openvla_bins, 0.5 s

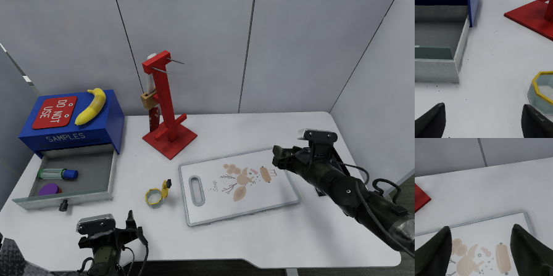R 208 33 604, -22 -32 92, 97 5 25, 48. L -246 219 625, -17 -36 92, 98 -14 13, 65. Camera 699, -2 -63 -78

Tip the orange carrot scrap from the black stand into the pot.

169 117 134 109 143 123 122 167 127 145 128 125 125 167
